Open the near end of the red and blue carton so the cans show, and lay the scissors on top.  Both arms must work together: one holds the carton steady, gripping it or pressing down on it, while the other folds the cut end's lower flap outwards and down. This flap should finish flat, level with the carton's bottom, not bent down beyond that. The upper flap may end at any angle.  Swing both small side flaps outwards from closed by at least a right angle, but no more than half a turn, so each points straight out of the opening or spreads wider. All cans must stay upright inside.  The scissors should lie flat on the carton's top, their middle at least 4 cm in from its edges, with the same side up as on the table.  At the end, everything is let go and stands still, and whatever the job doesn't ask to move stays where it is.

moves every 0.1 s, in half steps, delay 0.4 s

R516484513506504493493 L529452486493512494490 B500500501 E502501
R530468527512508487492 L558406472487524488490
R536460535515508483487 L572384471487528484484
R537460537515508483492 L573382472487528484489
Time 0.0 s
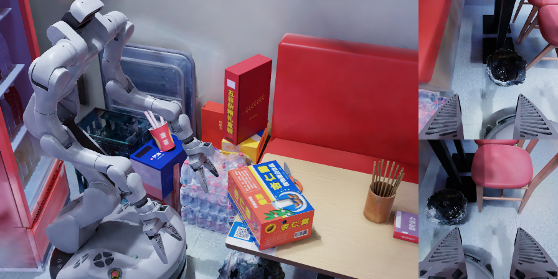C534 R468861584546587482461501408119e364755639 L508864692543588482462499407119e407755746 E500542

R536462535515510483488 L575382472487528484484
R536462535515510483492 L576382474487528484490
R537460537515510483488 L577380471487528484484
R536460535515510483493 L579378470486528482489
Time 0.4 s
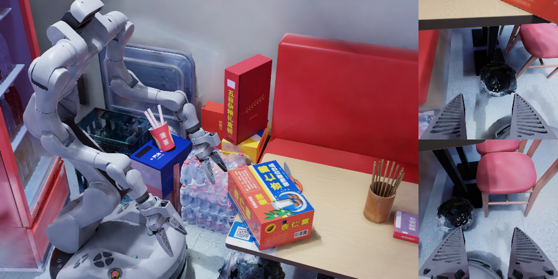C534 R475855588553584485457511410104e364755642 L519847686546582467448495415100e412753754 E500542

R536460535515508483488e490494513 L578376468486528482484
R534460536515508483492e486496508 L577378471487528484490
R532464530511510485488 L573386468487526484484
R532464532513510484492 L571392462487524484490
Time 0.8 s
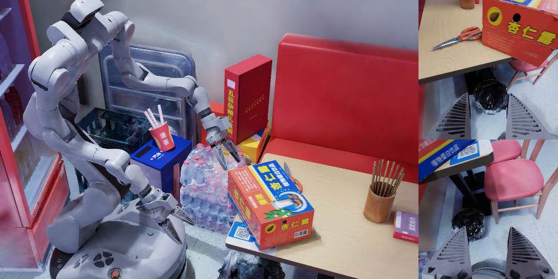C534 R483847595561578489453525415087e365753647 L532823679545573449432492427077e424747764 E500542

R537460537515510483488 L556410447488522486488
R536460535515508483492e488496507 L545422436488522487493
R536460535515508483488e483500500 L530442421489518489491
R530466527511510485492 L525454412491514489495
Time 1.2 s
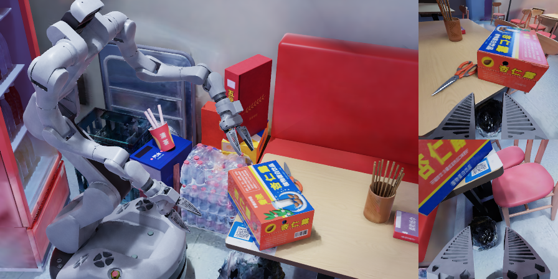C534 R490838602570571492452539421069e364752650 L546801671541563434418493443055e438740768 E500542

R532464530512510487488 L511468400492514490492
R534464536514508486492e490496506 L507474396493514492495
R536460535515508483488e484500498 L505476394491514493493
R528468527513510484492 L505474394491512493495
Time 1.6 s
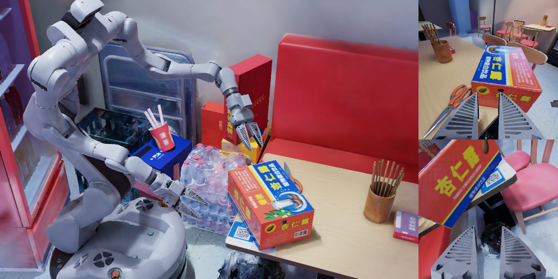C534 R499829608578562495453552429052e363751653 L553788657536555424411496455041e449736764 E500542

R530468531514510486488 L504480436494506496500
R535462538516508485492e493498503 L506486478
R521476524509506490500e488504492 L506496498
L504498498
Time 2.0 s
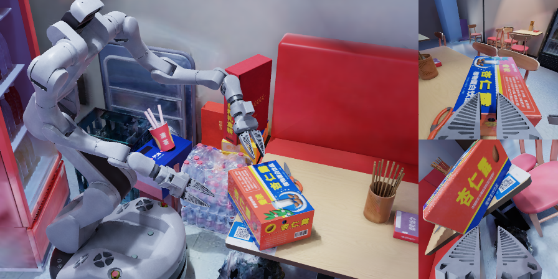C534 R506821615584554495456564437034e362750655 L553784637530549418406499465031e457737755 E500542

R499504498
R498504501
hold
hold
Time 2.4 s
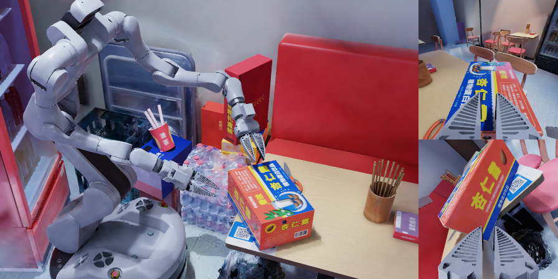C534 R512815620588547494458572444023e361749656 L553783631529547417406499467030e459737751 E500542

hold
R508504503 L503516501
R516506507 L507532501499500498500
R522504506e507512475 L506540500
R525504503e505514470 L506540500
R523506497 L504532498
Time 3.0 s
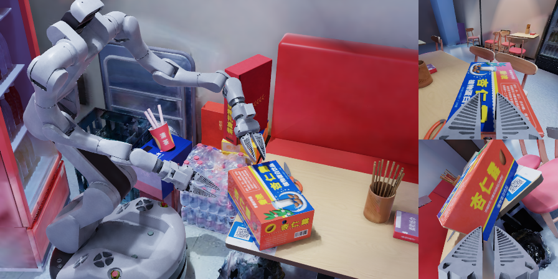C534 R511816620588547494458572444023e361750655 L554783631529547417406499466030e459737751 E500542

R524504501 L502522499
R525502503 L501514497
R526502505e512508478 L500510500
R526502505e509510475 L500506500
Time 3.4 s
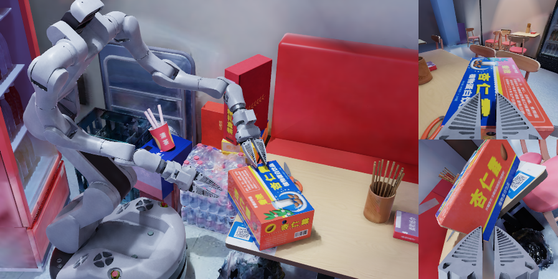C534 R515818621588547494458572445023e362751652 L555790631530547417406500466030e459737749 E500542

R523506497 L500506500
R514500498 L497506499
R508496499 L497506499
R504496500 L497506499
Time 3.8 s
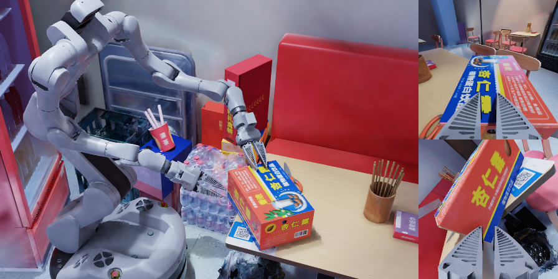C534 R519819623588547494458572445023e365752650 L556793631530546417406500466030e459738749 E500542

R504496500e498504490 L497506499
R504496500e498504490 L497506499
R502498495 L498506501
R503498497 L498506501
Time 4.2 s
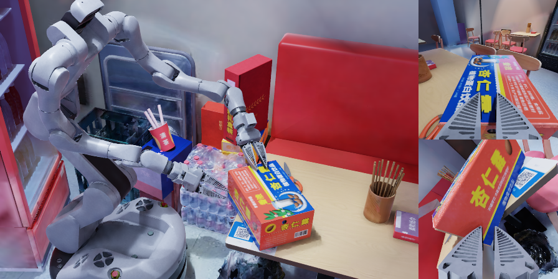C534 R521820623588547494458572445023e367753648 L556793631530546416406500466030e459738748 E500542

R504498498 L498506501
L496506502
L496506502
L498506501
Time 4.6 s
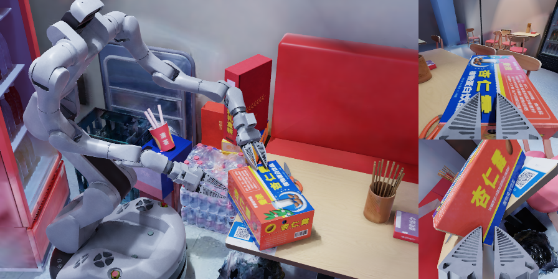C534 R521820623588547494458572444023e366753647 L556793631530546416406500466030e459738748 E500542

L498506501
L496506502
L496506502
L496506502
R500498506 L496506502
R503498512 L496506502
R502500516499500498500 L498504501
R502502514 L498504501
R500502517 L498504501
R502502521e495502493 L498504501
R500502526e493502492 L498504501
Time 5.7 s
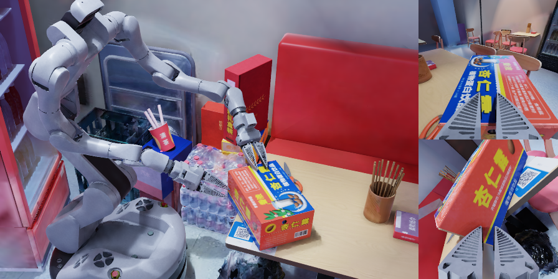C534 R522819624588547494458572445023e367753648 L556793631530546416406500466030e459738748 E500542

R497502529 L497504499
R496504536 L497504499
R494506544 L498504501
R491512551 L498504501
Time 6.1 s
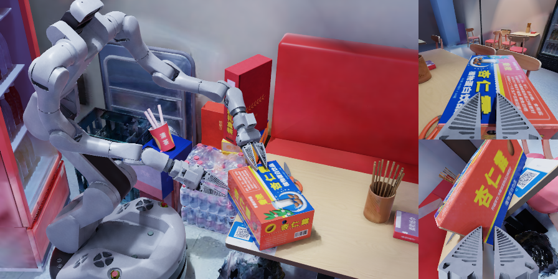C534 R522819624588546492458572445023e366753648 L556793631530546416406500466030e459738748 E500542

R489516557 L498504501
R488522555e490500502 L497504499
R489526546e493500499 L497504499
R500500500500500500500 L498504501 B500500500
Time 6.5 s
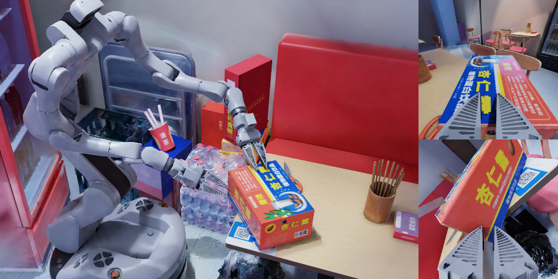C534 R521819626589546491457571445021e365753648 L556793630530546416406500467030e459738748 E500542

R500500500 L498504501
R502496490 L498504501
R500504504
hold
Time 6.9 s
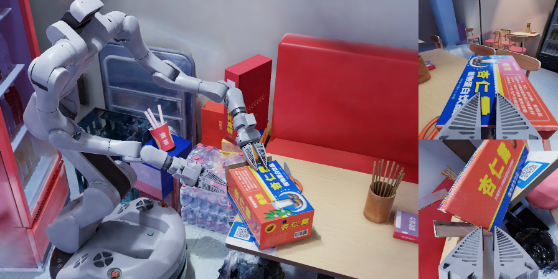C534 R520820632589545492458572445022e364752650 L556793630530546416406500467030e460738748 E500542

hold
hold
hold
hold
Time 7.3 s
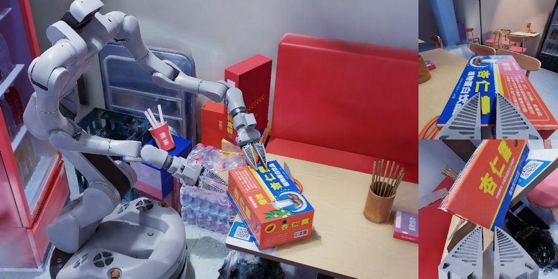C534 R521820632589545492458572445023e364752649 L555793630530546416406500467030e459738748 E500542

hold
R498508512500498500500 L500504500
R496512521501494502500 L500506500
R495516524 L500506500
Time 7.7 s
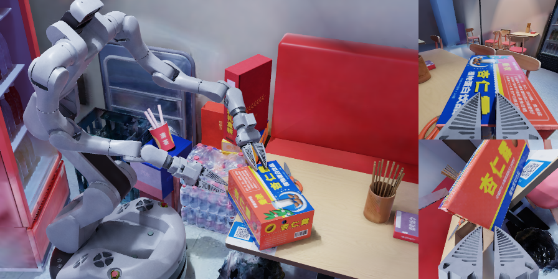C534 R521820632589545491458572445023e364752649 L555793630530546416406500467030e459738748 E500542

R495520524 L500506500
R494524522 L500506500
R495524519 L500506500
R497526514 L500506500
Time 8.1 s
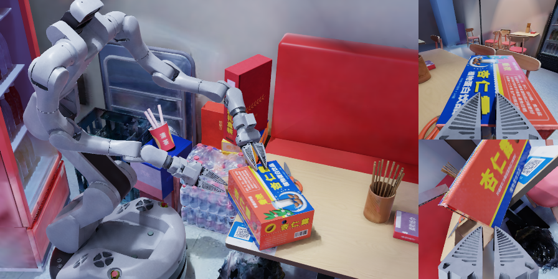C534 R520821634589546493459572444023e364752649 L555793630530546416406500467030e459738748 E500542

R498528512e507504491 L500506500
R501524508e508506488 L500506500
R502520499 L500506500
R504512498 L500506500
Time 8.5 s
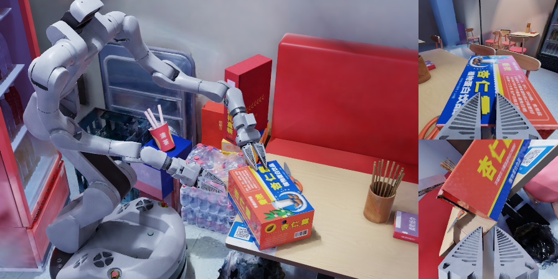C534 R519826638588546494459572444023e364752650 L555793630530546416406500467030e459738748 E500542

R503508501 L500506500
R503504501 L500506500
L500506500
L500506500
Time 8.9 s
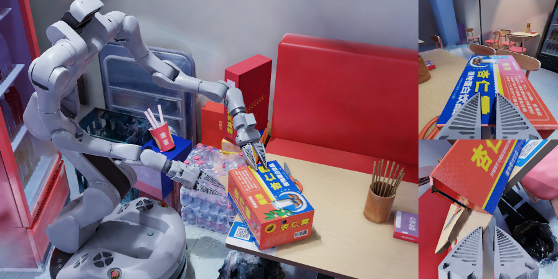C534 R518831640588546494459571443023e365752649 L555793630530546416406500467030e459738748 E500542

L500506500
L500506500
L500506500
L500506500
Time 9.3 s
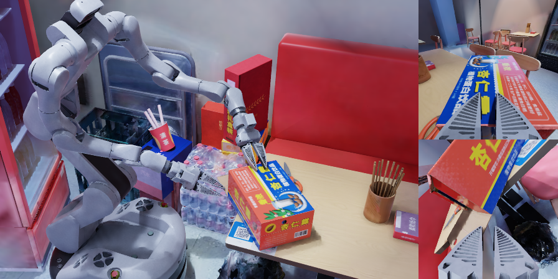C534 R518832640589546494459571443023e366752649 L555793630530546416406500467030e459738748 E500542

L500506500
L500506500
L500506500
L500506500
L500506500
L500506500
L499486507
L496466512
L482468540
L466482566
L459508573
L459520569
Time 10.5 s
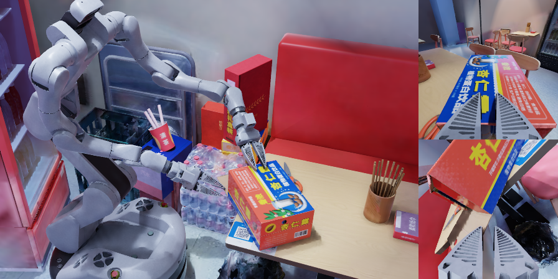C534 R518832640589546494459572444023e366752649 L555792631530547417406500467030e458738750 E500542

L472548537
L485574511
L496588495
L502590490
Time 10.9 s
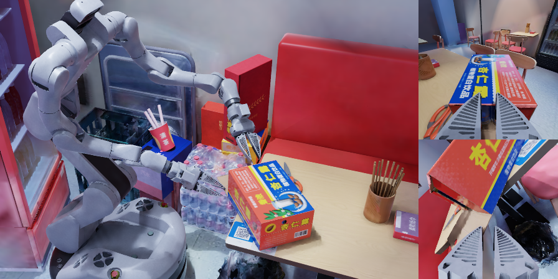C534 R518832640589546494459572444023e366752649 L549790644530547417406500466030e452738758 E500542

L510560483
L515530474
L516504481
L511494491
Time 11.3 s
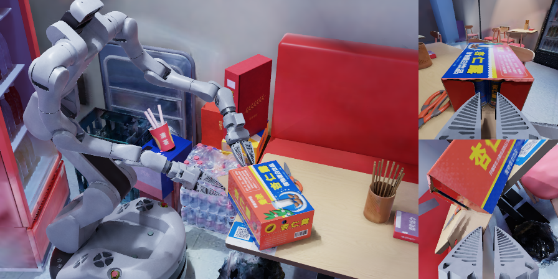C534 R518832640589546494459572444023e366752649 L545806647529547417406500467030e449740759 E500542

L509492496
L507494495
L507494495
L507494497
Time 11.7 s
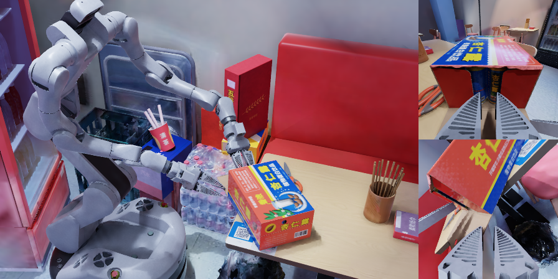C534 R518832640589546494459572444023e366752649 L546813644529547417406499467030e451741754 E500542

L507494497
L507492497
L506496498
L504498498
L502498499
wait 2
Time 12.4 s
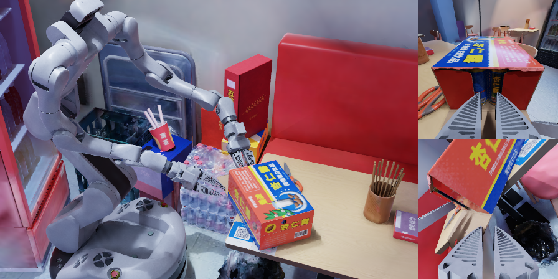C534 R518832640589546494459572444023e366752649 L547813644529547417406500467030e451741753 E500542

L501498497
L503498497
L502498499
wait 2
L506500489499502498500
L510502476
L508502477497500499506
L508498484497500499506
L503500492500500500518
L502500495500500500515
L501502497500500500508
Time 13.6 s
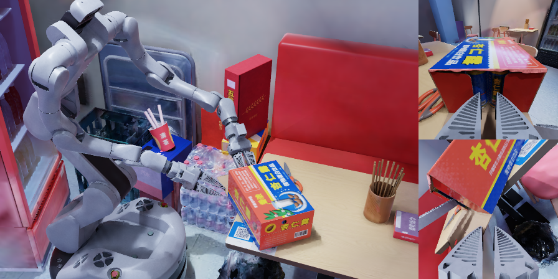C534 R518832640589546494459572444023e366752649 L548813641529546416405501467031e453741752 E500542

L499502498500500500506
L499502498500500500506
L501502497500500500506
L497502508500500500509
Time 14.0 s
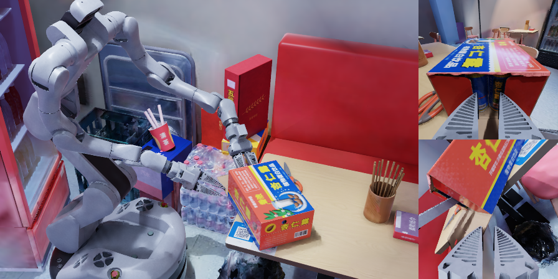C534 R518832640589546494459572444023e366752649 L548812640529545416406501467043e453741751 E500542

L494502518500500500509
R494492496 L491502525501500502514
R484484493e475504487 L490502528501500502514
R461486488e453502485 L490502528500500500520
R443490482 L491502525500500500518
R438492469 L491502525500500500527
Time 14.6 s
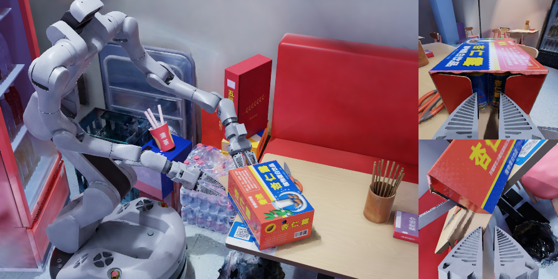C534 R519831640589546494459572444023e365753649 L548812642530545416406501467044e452741752 E500542

R441490455 L493502525500500500523
R452486440 L493502520500500500532
R462484427 L494502517500500500525
R468482422 L496500517500500500540
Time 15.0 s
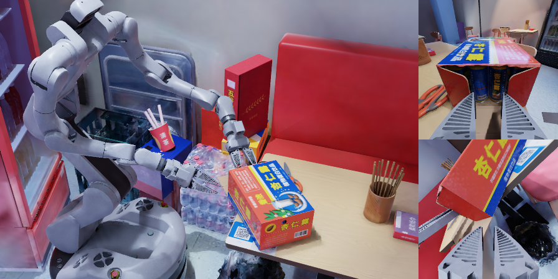C534 R512826638589545494460572444023e357753646 L546812648530546416406501467058e449741756 E500542

R471482423 L497498514500500500533
R480492456 L499498507500500500518
R491500489
R494504502
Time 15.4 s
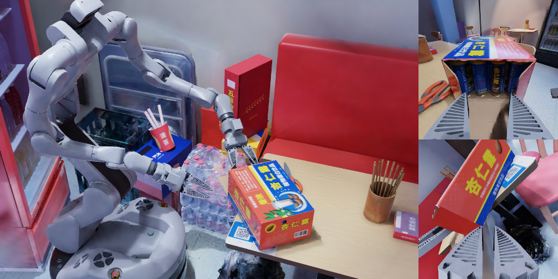C534 R504822625589545494459572444023e349753641 L544813652530546416406501467094e447741759 E500542

R496504502
R496504500
R496504500
R496504502
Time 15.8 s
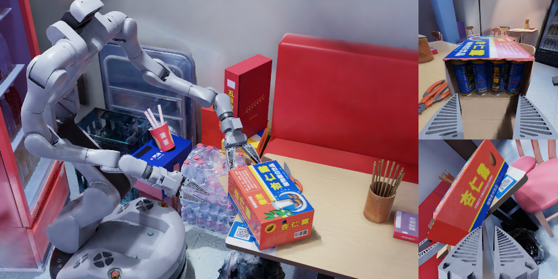C534 R502820617589546494459572444023e345753636 L544813653530546416406501467118e447741759 E500542

R498504501
R497504499
R497504499
R498502501
hold
R497504499
R497504499 L488502492
L476502484
R497502499 L462504477
R497502499 L453504474
R497504499 L446506473
R497504499 L446508473
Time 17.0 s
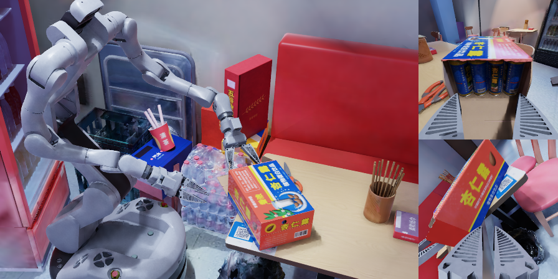C534 R501820617589546494459572444023e345753636 L542812652530546416406501467118e445741760 E500542

L500508496
L557506518
L586498525
L588492525
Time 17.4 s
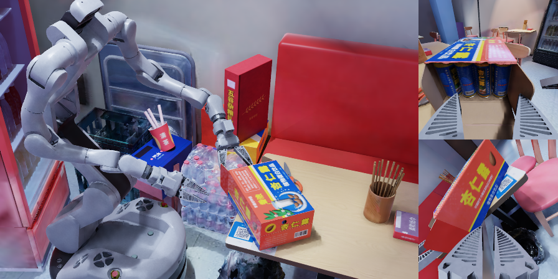C534 R501820617589546494459572444023e345753636 L534812648530546416406501467118e441743761 E500542

L572494518
L560494514
L553494513
L553496513
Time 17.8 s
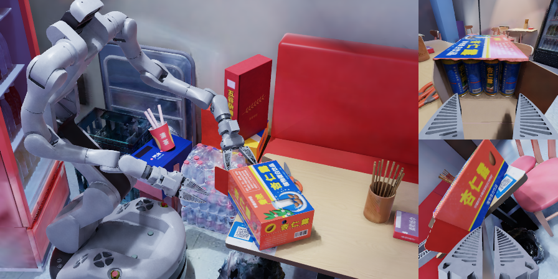C534 R501820617589546494459572444023e345753636 L542814651529546416406500467118e446742759 E500542

L533496506
L514496497
L500500496
L498502496
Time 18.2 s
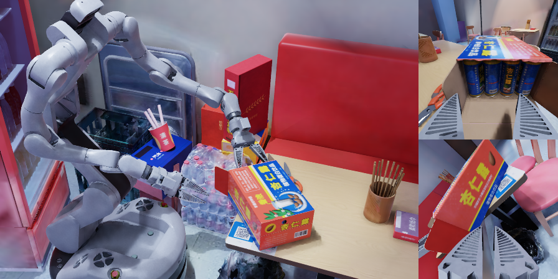C534 R501820617589546494459572444023e345753636 L554813655529546416406500467118e455738755 E500542

L498502496
L498502496
L498502496
L498502496
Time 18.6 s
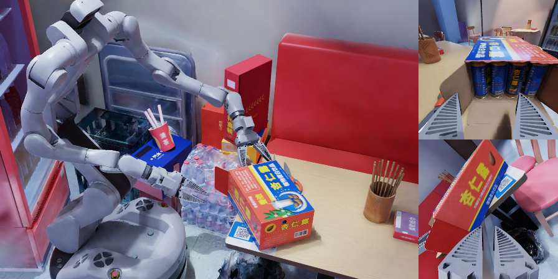C534 R501820617589546494459572444023e345753636 L557812655530546416406500467118e458736753 E500542

L498502496
L498502496
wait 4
L494492537503500501487
L485480575508500503487
L485484599515500505480
L482490598518502506488
L488496591523500510488
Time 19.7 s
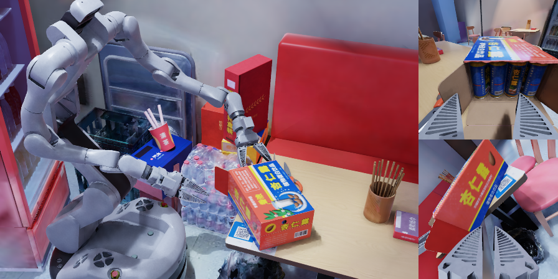C534 R501820617589546494459572444023e345753636 L556812656529546416406501467115e457736755 E500542

L494502587531500511494
L502506584539500512492
L507508581542500513495
L515502578542500513492
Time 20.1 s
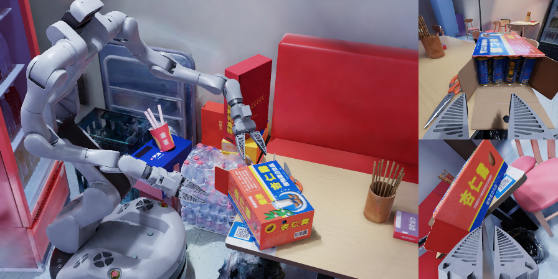C534 R501820617589546494459572444023e345753636 L553808672527555421405501468090e454733765 E500542

L517500577544500512495
L520494576543500510493
L524490574541500511495e569428478
L527490576541498511492e571426469
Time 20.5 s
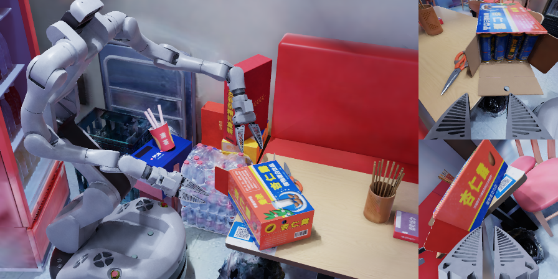C534 R501820617589546494459572444023e345753636 L552811688520576439405500470079e458724770 E500542

L536480582542496509495
L533482575541498509492
L527486567539498510495
L522484532521498504500e537462459
